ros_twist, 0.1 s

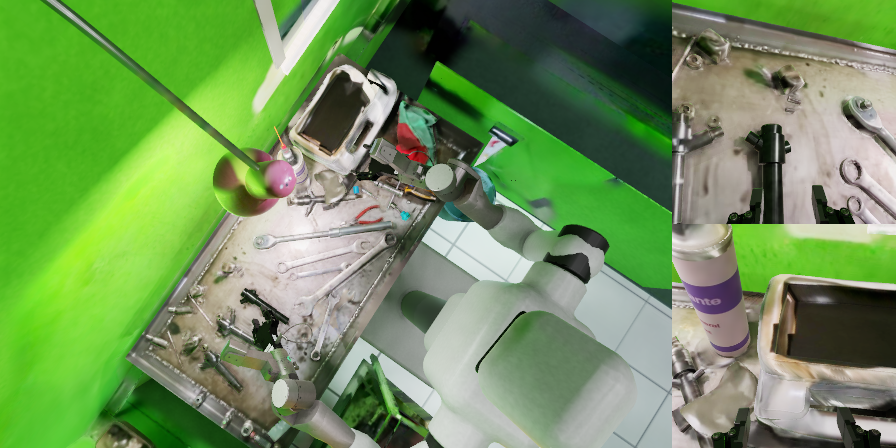R 466 -230 141, 80 12 -59, 16 -99 1, 70. L 448 279 100, 69 -24 -68, -1 -94 33, 39. Camera 358 28 1212, 6 -7 -100, -82 -57 -1

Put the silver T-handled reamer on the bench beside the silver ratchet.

right_twist: {linear: {x: 0.000, y: 0.000, z: 0.000}, angular: {x: 0.00, y: 0.00, z: 0.00}}
right_gripper: {position: 0.070}
left_twist: {linear: {x: -0.005, y: 0.002, z: -0.004}, angular: {x: 0.00, y: 0.00, z: 0.00}}
left_gripper: {position: 0.040}
